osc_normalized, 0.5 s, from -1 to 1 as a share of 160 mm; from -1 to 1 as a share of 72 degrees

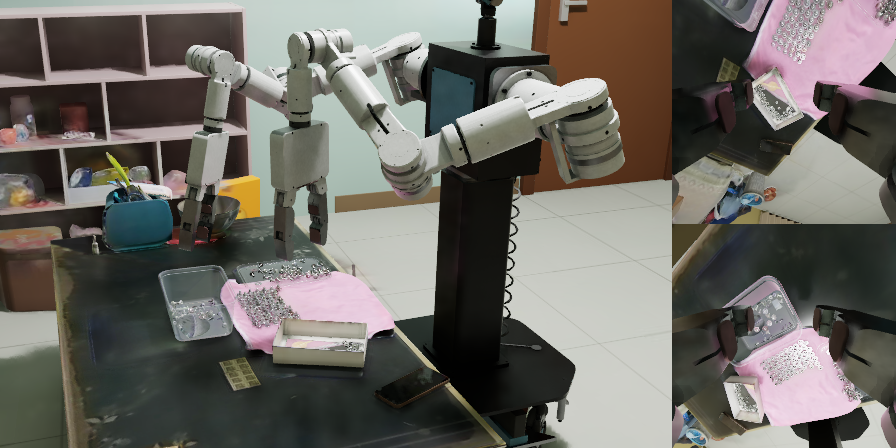R 686 -192 162, 22 6 -97, -54 -82 -18, 101. L 490 81 221, 1 0 -100, -86 -51 0, 102. Camera 986 1676 887, -32 -88 -34, -94 34 0

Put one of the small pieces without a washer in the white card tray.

[0.031, -0.269, 0.191, 0.037, 0.040, -0.218, -1.00, 0.050, -0.286, -0.335, 0.001, -0.004, -0.023, -1.00]
